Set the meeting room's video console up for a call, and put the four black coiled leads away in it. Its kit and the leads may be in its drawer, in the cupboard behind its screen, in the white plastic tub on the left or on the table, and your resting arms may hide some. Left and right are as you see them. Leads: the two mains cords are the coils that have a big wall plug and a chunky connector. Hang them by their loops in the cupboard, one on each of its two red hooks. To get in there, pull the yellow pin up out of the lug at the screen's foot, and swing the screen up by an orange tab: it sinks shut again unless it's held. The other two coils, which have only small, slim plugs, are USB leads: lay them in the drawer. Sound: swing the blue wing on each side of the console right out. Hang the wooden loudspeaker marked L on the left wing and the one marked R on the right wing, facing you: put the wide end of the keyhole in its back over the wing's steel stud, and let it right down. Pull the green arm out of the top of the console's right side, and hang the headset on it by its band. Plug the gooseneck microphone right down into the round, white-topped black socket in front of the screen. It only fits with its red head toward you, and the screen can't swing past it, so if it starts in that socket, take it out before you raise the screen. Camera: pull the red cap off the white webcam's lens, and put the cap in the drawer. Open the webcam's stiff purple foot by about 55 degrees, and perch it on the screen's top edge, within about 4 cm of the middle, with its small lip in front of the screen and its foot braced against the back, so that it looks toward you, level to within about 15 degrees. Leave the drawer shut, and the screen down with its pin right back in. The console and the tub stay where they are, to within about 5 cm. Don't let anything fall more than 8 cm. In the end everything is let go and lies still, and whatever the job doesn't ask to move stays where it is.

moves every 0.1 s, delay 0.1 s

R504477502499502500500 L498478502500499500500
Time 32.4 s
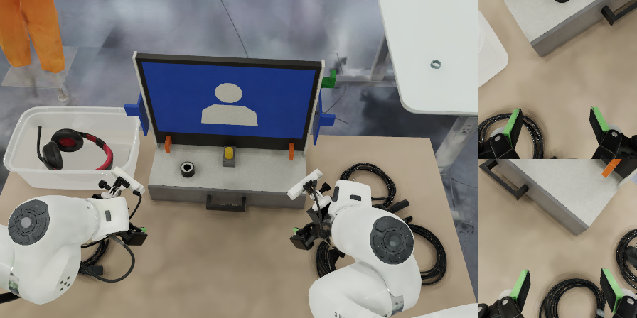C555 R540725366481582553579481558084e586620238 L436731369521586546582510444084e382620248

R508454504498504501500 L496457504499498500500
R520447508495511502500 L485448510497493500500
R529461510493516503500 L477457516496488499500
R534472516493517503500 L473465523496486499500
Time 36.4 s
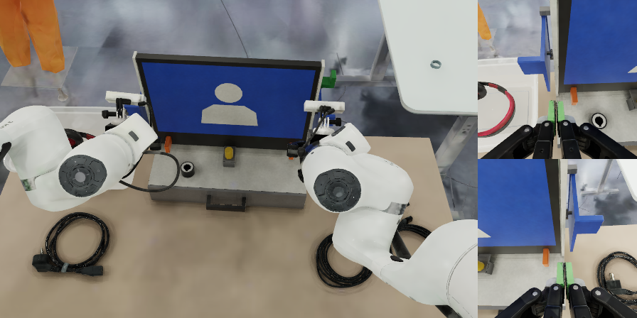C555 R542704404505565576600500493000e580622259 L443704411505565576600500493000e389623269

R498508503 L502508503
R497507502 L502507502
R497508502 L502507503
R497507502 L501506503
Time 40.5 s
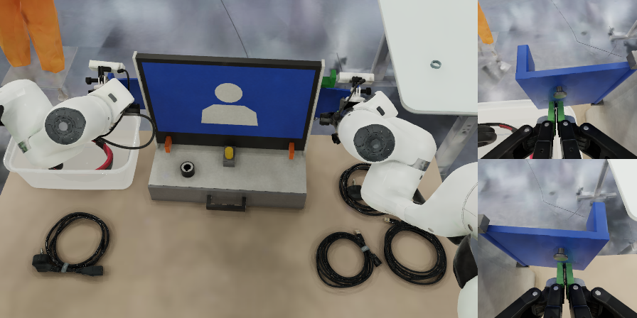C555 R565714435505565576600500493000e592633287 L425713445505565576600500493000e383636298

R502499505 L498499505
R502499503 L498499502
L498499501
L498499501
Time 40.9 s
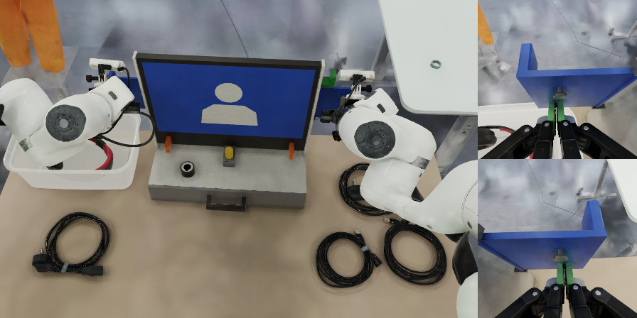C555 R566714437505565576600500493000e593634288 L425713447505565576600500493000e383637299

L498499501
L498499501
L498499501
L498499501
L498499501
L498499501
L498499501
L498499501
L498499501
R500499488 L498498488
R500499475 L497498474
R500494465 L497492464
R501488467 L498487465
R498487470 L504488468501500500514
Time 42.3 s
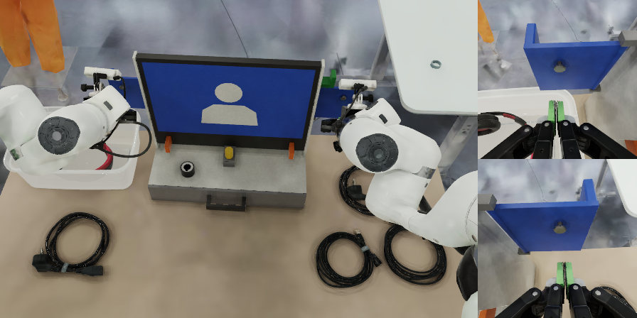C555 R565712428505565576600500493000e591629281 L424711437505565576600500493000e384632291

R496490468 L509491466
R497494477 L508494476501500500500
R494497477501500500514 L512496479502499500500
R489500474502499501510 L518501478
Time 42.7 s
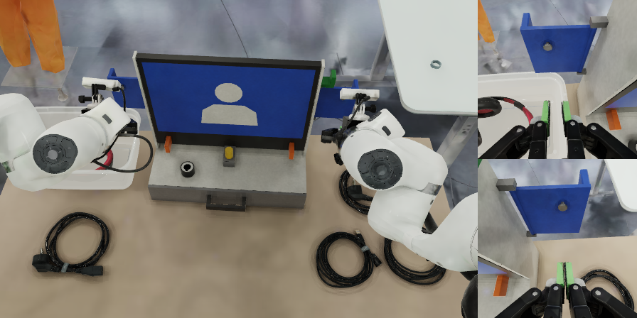C555 R563708417505564576600500493001e587624270 L427708426505564577600500493015e386626280

R486500466502500500508 L525501471502500500500
R493498477 L513497481
R492499480501500500509 L512499482502500500509
R489501476501500501509 L518502479502500500509
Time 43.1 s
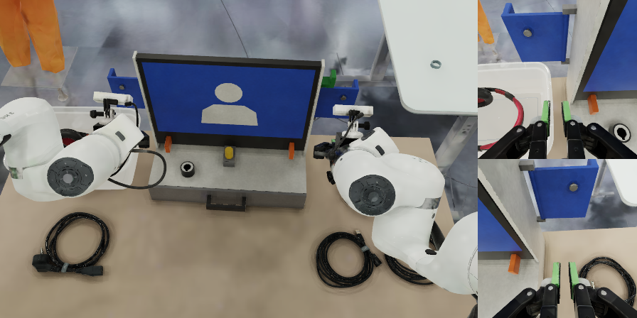C555 R558708407505563578600500493011e583622261 L434708417505562578600500493016e387624274

R486500467501500500507 L526500471503500500507
R491498476 L515496481
R489502482501501500508 L512499483501500500510
R484505482501500501508 L516503480501500500510
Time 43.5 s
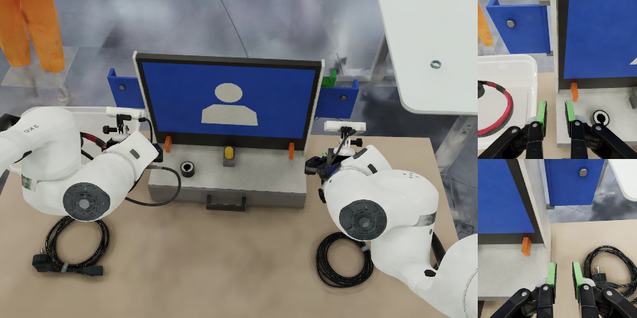C555 R552708397505562579600500494020e580621253 L443707408505559580600500493025e389623269

R478505475502500500507 L526501472502500500508
R488501482 L516498481
R488507501 L516501488502500500507
R483514516501500500500 L522506490502500500507
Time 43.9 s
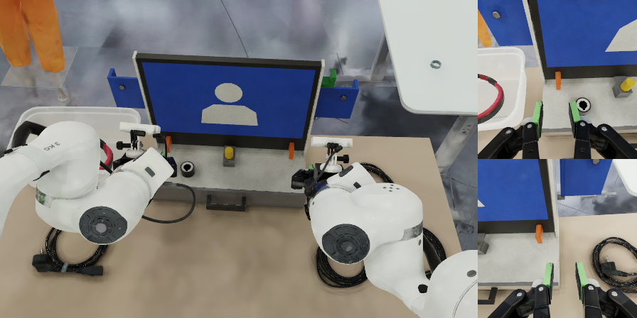C555 R545710390505560580600500493028e578620249 L451707399505558581600500493034e390622264

R475518521 L535506486503500500505
R484509513502500500500 L522502492
R488506513 L518504502
R487510518502500500500 L523509508501500500500
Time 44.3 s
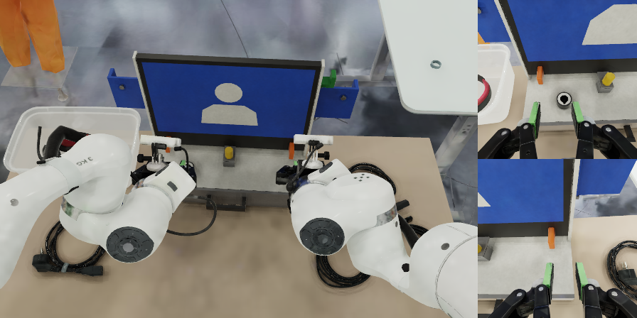C555 R538715397505559581600500493028e580622262 L461709395505555583600500494041e393623265

R480517526 L537512508502500500500
R487512518 L524507504
R497501506 L519504507502500500500
R502496497 L522506511502500500500
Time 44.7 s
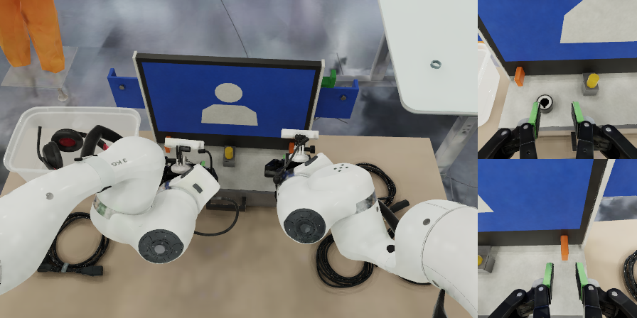C555 R532720405505558581600501493028e581625272 L472713397505554584600500494041e396625274

R501499497 L532511513503500500500
R501502498 L523509509
R501501499 L515504507
L513502506
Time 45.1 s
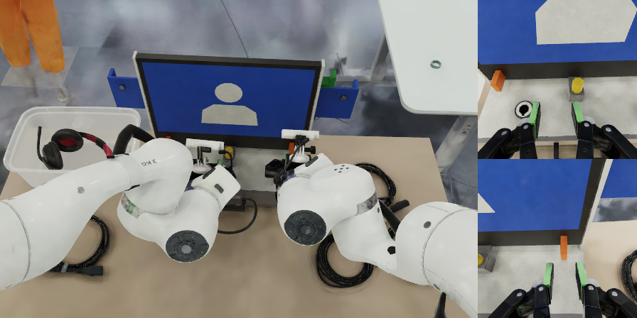C555 R533720405505558582600500493028e581625271 L482717401505552586600500494041e400629282

L516505506501501500500
L513505506
L509502505
L507501503501500500500
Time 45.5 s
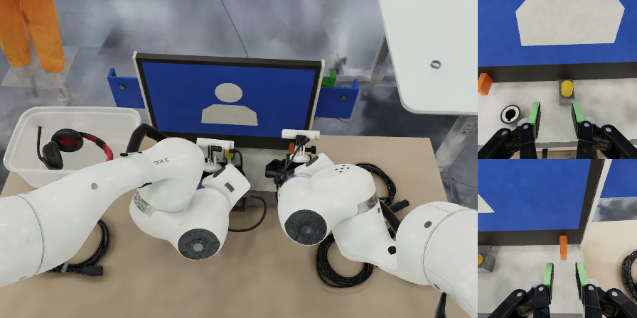C555 R533720405505558581600500493028e581625271 L487718403506551586600500493041e402631285

L507502502
L507501502
L507501503
L507502503501500500500
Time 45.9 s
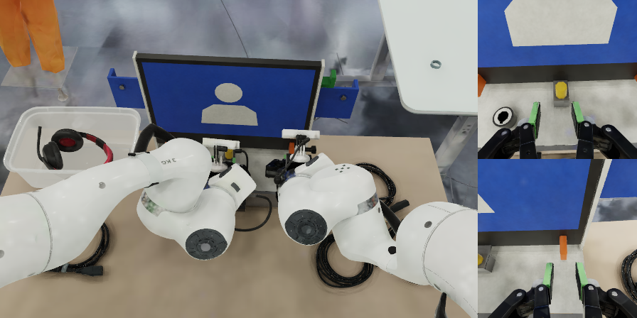C555 R533720405505558581600500493028e581625271 L490719404506550586600500493041e403632287

L504501502
hold
hold
hold
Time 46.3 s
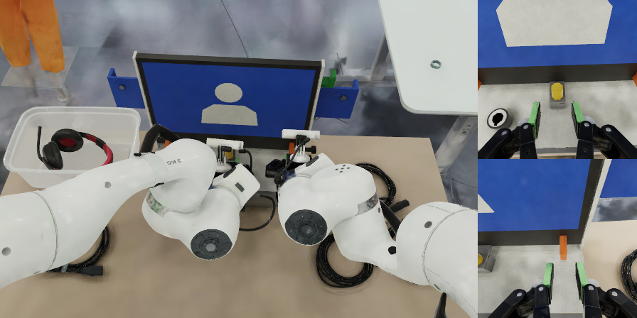C555 R533720404505558581600500493028e581625271 L492720404505550587600500494041e404633289

hold
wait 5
R500507510 L501506510
R500512518 L502510519
R500515523501500500500 L503513523
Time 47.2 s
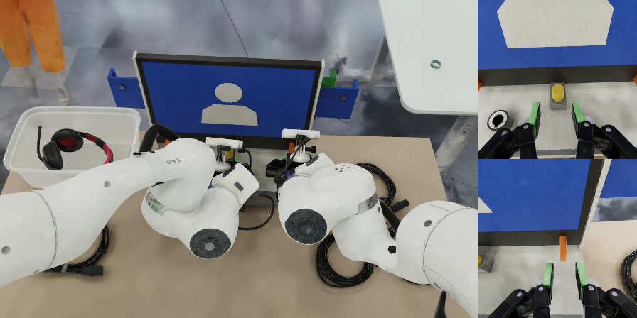C555 R533721406505558581600500493028e581626272 L492721406505550587600500494041e404634290

R499511518 L504510518
R499506512 L504504512
R499503508 L503503508
R499504509 L502505508
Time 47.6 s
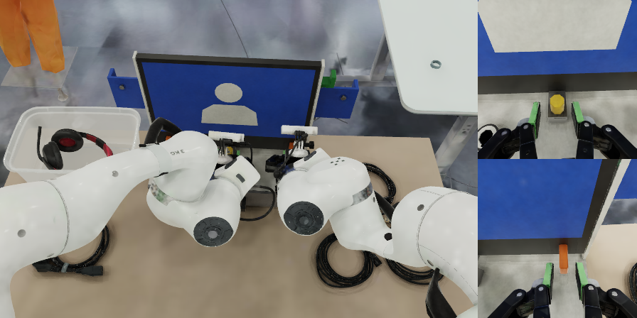C555 R533725412505557582600500493028e582629280 L493724412506550587600500494041e405638295

R499504508 L501505507
R499505508 L501504508
R500505508 L502504507
R500504508 L502504507
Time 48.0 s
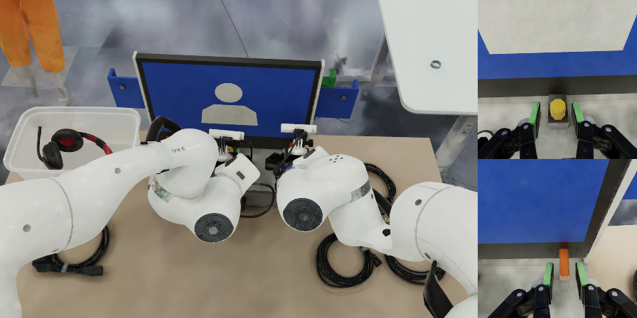C555 R533727415505558582600500493028e583630283 L493726415506550587600500494041e406640298

R499503507 L502504507
R499502504 L501502504
R499501503 L502501502
R499500502501501500472 L502500500500500500460
